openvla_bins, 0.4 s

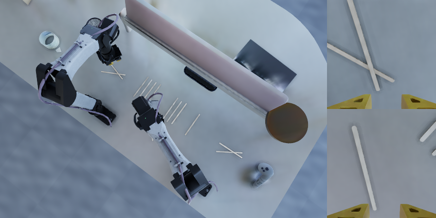R -48 66 859, 1 13 99, 100 -4 0, 21. L -250 -245 896, 1 12 99, 90 -43 5, 21. Camera 964, -1 -12 -99

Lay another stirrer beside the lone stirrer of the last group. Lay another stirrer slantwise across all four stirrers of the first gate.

117 129 126 129 128 116 58 117 123 127 127 126 110 59
